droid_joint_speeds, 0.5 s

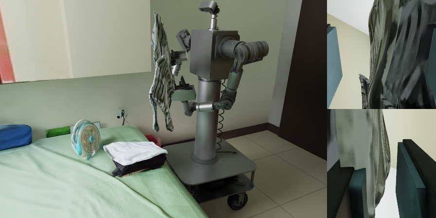R joints 147 -110 3 76 -58 -37 116, 365 189 759, 52 80 32, -86 49 16, 12. L joints -80 -115 137 -60 -6 -104 99, 321 189 614, 41 28 87, 75 -64 -15, 45. Camera 855 1408 923, -33 -88 -34, -94 35 0

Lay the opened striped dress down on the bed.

[0.00, 0.00, 0.00, 0.00, 0.00, 0.00, 0.00, 1.00, -0.08, 0.05, 0.14, 0.01, -0.14, -0.06, 0.27, 0.46]
